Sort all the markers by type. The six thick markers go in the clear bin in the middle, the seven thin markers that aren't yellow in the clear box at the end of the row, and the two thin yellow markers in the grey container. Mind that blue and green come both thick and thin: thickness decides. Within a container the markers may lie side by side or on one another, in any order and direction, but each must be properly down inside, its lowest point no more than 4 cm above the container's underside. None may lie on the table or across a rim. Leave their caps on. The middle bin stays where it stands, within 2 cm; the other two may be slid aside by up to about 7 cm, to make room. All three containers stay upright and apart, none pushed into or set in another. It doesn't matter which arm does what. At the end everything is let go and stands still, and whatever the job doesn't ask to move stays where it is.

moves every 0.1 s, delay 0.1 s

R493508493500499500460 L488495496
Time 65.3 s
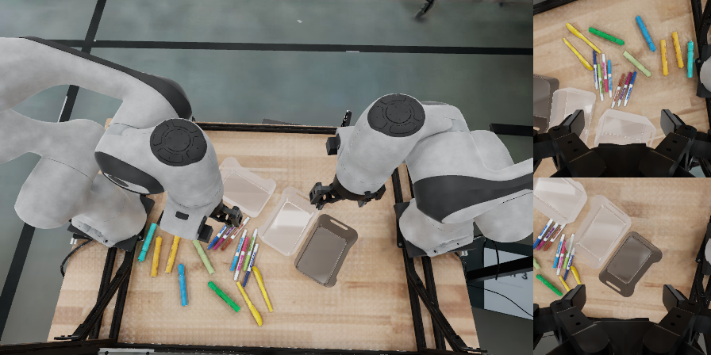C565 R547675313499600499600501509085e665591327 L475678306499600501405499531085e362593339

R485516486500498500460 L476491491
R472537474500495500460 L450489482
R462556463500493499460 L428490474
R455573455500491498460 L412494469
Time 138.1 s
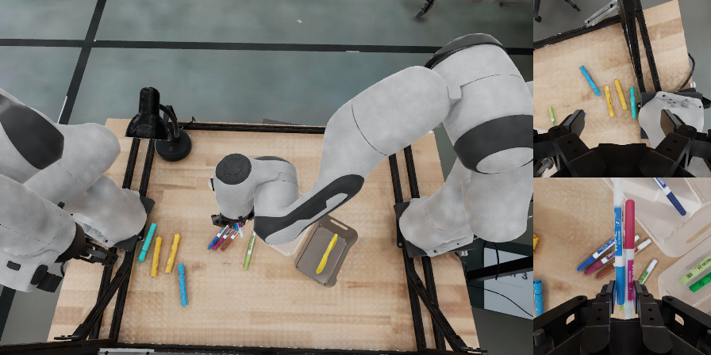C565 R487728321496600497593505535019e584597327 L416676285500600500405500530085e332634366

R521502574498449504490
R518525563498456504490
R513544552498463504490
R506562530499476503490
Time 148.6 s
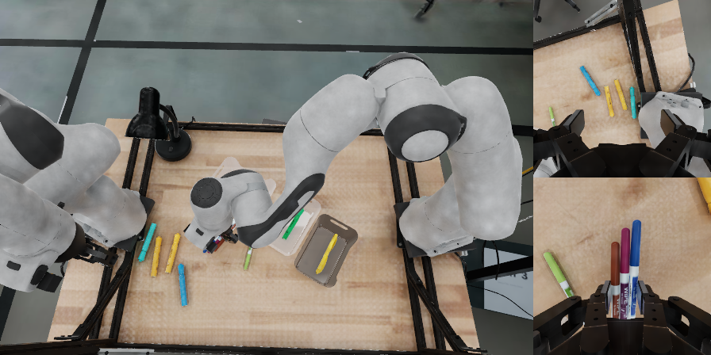C565 R475748315501600500419501559028e566615338 L416676285500600500405500530085e332634366

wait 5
R497489498500508500490
R495477495500515500490
R496463503501527500490
R499452512502536500490
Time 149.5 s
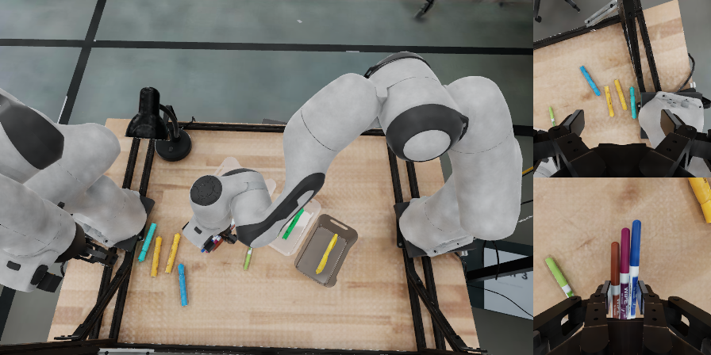C565 R474746315500600498424501565028e567614337 L416676285500600500405500530085e332634366

R508454526502543498490
R516460539503548498490
R523473549503550497490
R526482552502551497490
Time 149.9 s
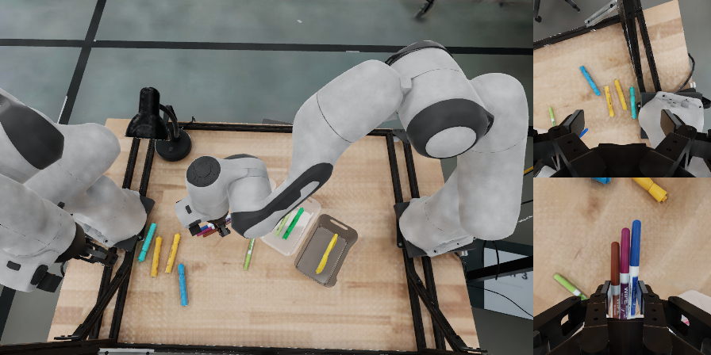C565 R473733321498600498456501590028e573607336 L416676285500600500405500530085e332634366

R528490552502552497490
R528493551501552498490
R528499552501552498490
R527503553501552499490
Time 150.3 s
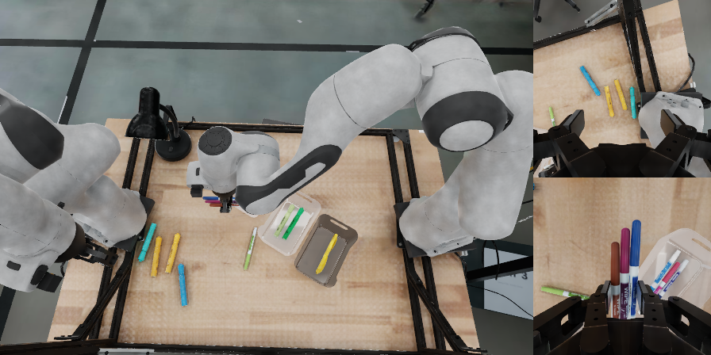C565 R480731337500600499505501600028e578602337 L416676285500600500405500530085e332634366

R524519550502544500490
R522533545502536500490
R515548529501523500490
R508560515500514500490
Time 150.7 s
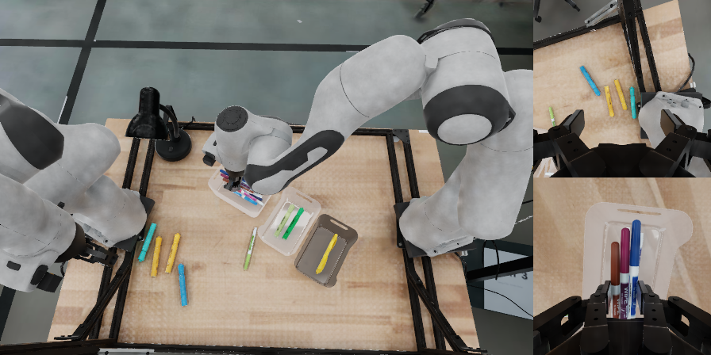C565 R488735353500600500545500589028e580602339 L416676285500600500405500530085e332634366

R500557504500507500490
R495551499500504500490
R493534499501503500514
R490520500502502500510
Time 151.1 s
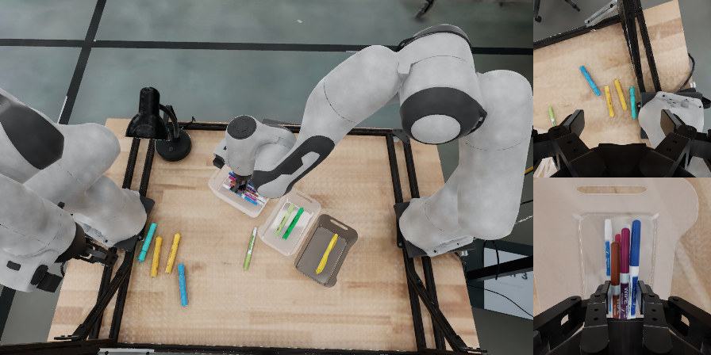C565 R491750355500600498552502585028e575607342 L416676285500600500405500530085e332634366

R489509502503502500510
R489504503503501500500
R490503502503501499500
R491504502503501499500
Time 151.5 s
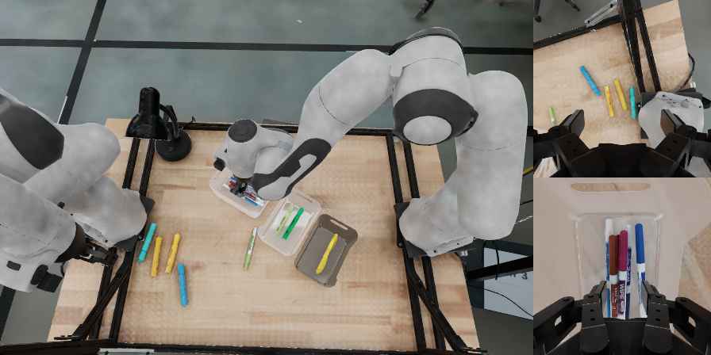C565 R491753355499600497553502585039e573609343 L416676285500600500405500530085e332634366

R492504502503501499500
R493505502
R496505501
R498504501
